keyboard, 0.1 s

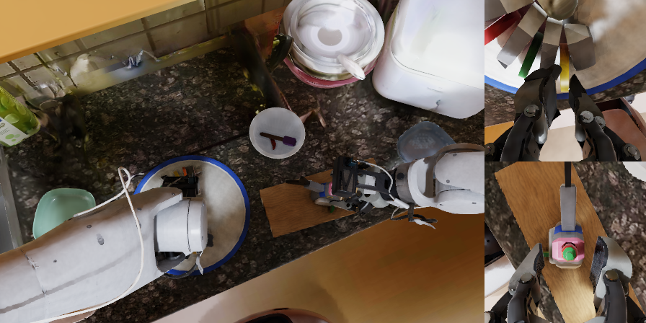R 196 747 195, -66 75 12, 17 0 99, 52. L -100 768 86, 1 100 0, 100 -1 2, 7. Camera 812, 0 94 33, 100 0 0

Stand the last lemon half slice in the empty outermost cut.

R> x40 L> z13
